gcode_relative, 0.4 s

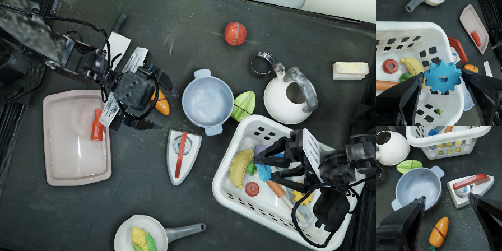R 53 -51 149, 11 77 -62, 96 -25 -13, 60. L 121 160 151, 31 -73 -61, -37 -68 63, 51. Camera 171 14 753, -16 -3 -99, -23 97 1

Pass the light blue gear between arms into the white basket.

T1 G91 G1 X-7.3 Y-6.9 Z-14.2 A-6.6 B3.3 C-3.3 S60.2
T2 G91 G1 X6.0 Y16.0 Z-13.2 A6.8 B2.9 C3.1 S48.2
